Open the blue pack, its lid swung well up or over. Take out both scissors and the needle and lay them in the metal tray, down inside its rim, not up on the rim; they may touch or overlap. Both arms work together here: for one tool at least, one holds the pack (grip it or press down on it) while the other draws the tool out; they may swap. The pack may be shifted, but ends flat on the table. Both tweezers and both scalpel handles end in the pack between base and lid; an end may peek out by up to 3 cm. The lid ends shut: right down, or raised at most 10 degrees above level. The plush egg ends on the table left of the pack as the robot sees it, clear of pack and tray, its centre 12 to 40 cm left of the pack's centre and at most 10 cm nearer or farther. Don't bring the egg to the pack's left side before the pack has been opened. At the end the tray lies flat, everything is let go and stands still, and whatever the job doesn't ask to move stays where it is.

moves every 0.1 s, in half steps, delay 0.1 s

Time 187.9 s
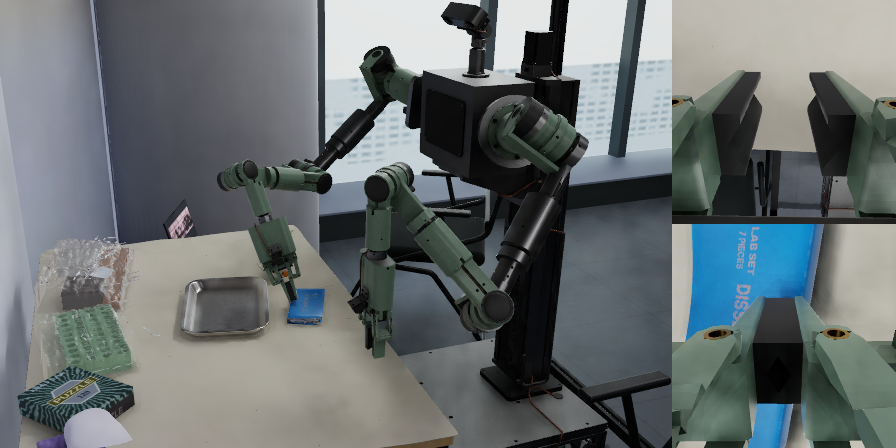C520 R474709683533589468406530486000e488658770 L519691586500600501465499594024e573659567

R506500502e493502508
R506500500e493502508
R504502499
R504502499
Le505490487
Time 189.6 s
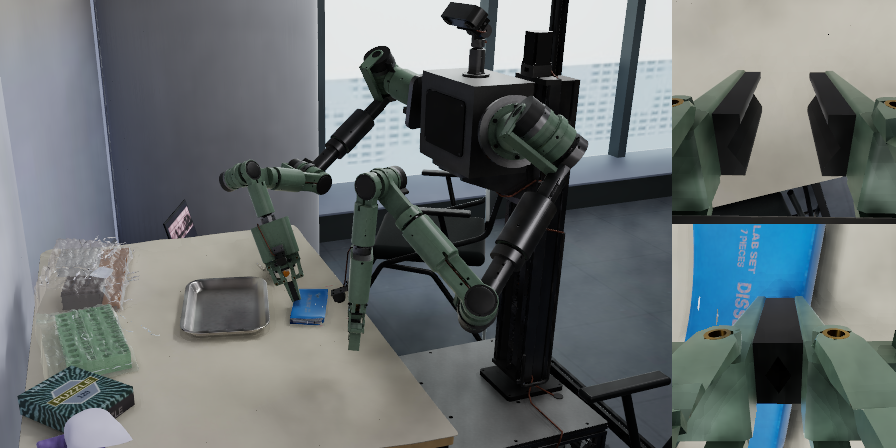C520 R475709683533589468406530486000e488658771 L505697609489599498517504599024e564658574

L439520667491588520500e442500560
L452516678490592522500e441498564
L468512682489592524500e444496565
L483510677487590523500e448494566
L497508667487584523500e453492564
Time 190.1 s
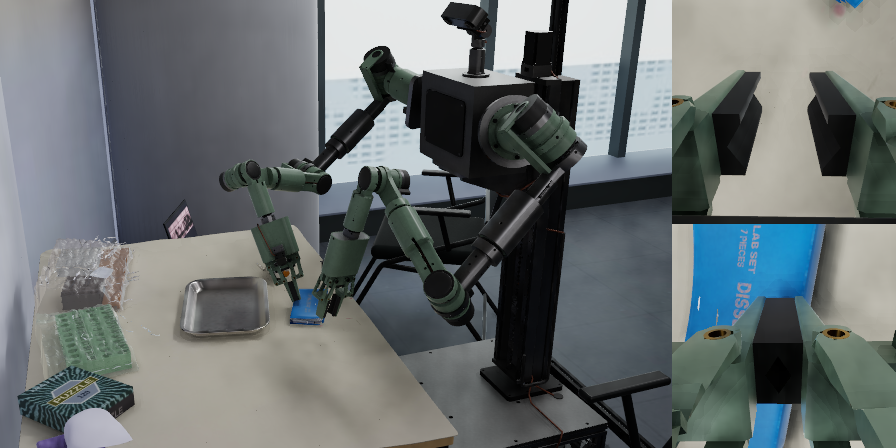C520 R475709683533589468406530486000e488658771 L494702655471595505583523551024e550658589

L510504648491574520500e461490556
L516504621492560516500e470492547
L517504589493544514500e478494537
L512502553497526509500e488496521
L503500520499510502500e495498507
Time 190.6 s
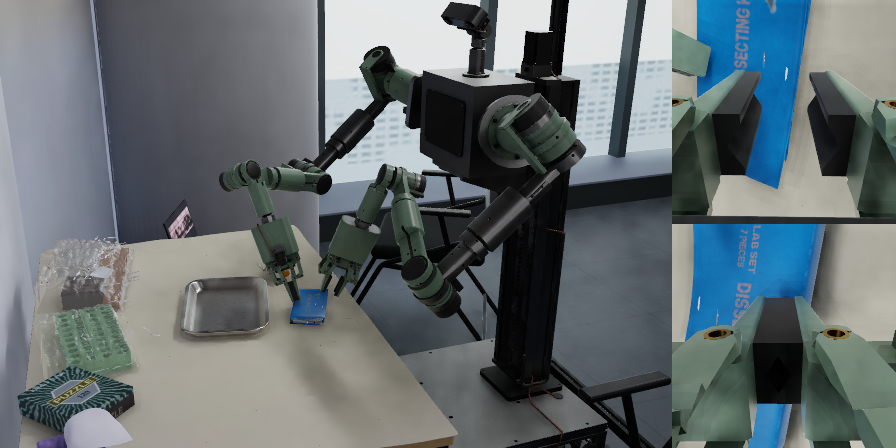C520 R475709683533589468406530486000e488658771 L497703683462591515593538504024e542656600

hold
hold
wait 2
L493516502500504500500e505502493
L478544503500512500500e511502481
L475550499500514500500e512502479
